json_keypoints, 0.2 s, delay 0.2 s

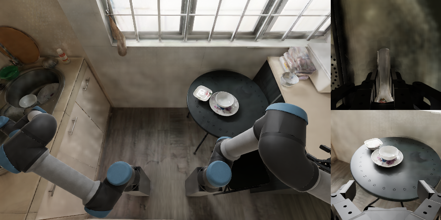R 84 -670 1085, 79 39 -47, 44 -90 0, 85. L 266 963 701, -1 -6 -100, 43 -90 5, 16. Camera -132 14 1828, 50 1 -87, 1 -100 0
{"right": {"points": [-11.4, -716.9, 1142.0, 60.8, -623.2, 1085.6, 106.7, -717.6, 1085.3]}, "left": {"points": [266.6, 969.8, 820.6, 273.5, 946.8, 701.7, 258.1, 979.1, 699.9]}}

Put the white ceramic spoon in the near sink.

{"right": {"points": [-11.5, -716.8, 1142.0, 60.6, -623.2, 1085.5, 106.6, -717.6, 1085.2]}, "left": {"points": [263.5, 969.5, 819.7, 267.1, 953.6, 700.4, 258.4, 971.6, 699.4]}}
